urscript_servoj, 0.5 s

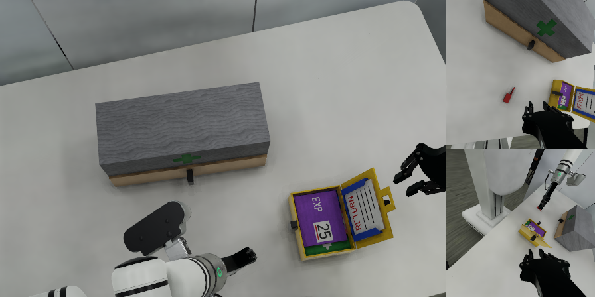R joints 43 66 -151 -32 -37 -84 19, 309 -305 128, -9 58 -81, 77 56 31, 23. L joints -50 -98 149 103 134 60 75, 248 -10 69, 12 -38 -92, 25 -88 40, 33. Camera 164 37 900, 33 -7 -94, -22 -98 0
servoj([0.7592, 1.1567, -2.6404, -0.5530, -0.6458, -1.4738, 0.3359]) # right
rq_move(162) # right
servoj([-0.8799, -1.7089, 2.5992, 1.8027, 2.3311, 1.0451, 1.3061]) # left
rq_move(120) # left

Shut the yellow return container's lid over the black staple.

servoj([0.6705, 1.1320, -2.6374, -0.6352, -0.5921, -1.4008, 0.5212]) # right
rq_move(159) # right
servoj([-1.0035, -1.7035, 2.6608, 1.7847, 2.2661, 1.1391, 1.4128]) # left
rq_move(124) # left
